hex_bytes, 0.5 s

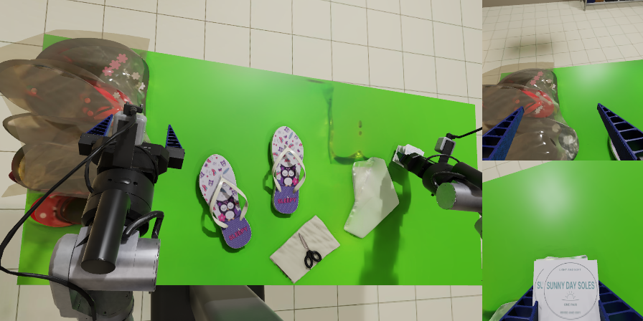R 776 850 140, 18 82 54, 94 1 -33, 58. L -36 609 142, 9 57 81, 99 1 -12, 103. Camera 883, 25 96 12, 97 -25 0

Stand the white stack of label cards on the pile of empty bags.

6417135207FB8087F6D72800800800800800800000
